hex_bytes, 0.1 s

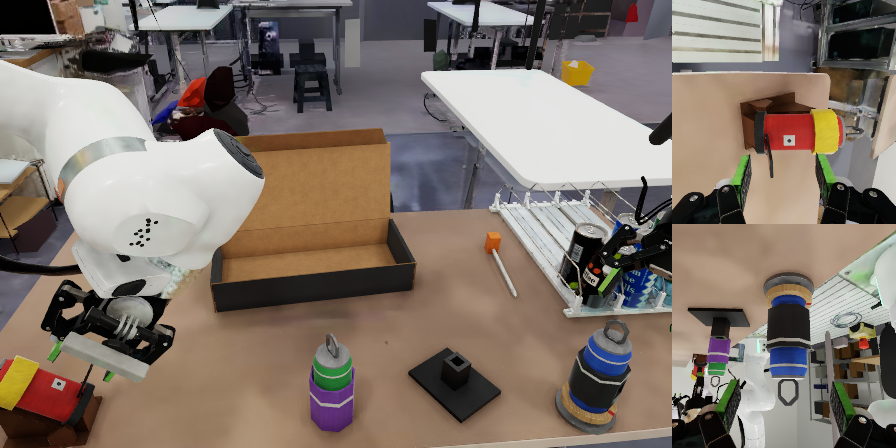R 390 416 470, -62 62 -48, 61 -1 -79, 84. L -311 448 414, -63 77 -8, -77 -63 -9, 60. Camera 564, 0 52 86, 100 0 0

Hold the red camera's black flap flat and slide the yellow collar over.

80080080080080080001A80183B842800800800499
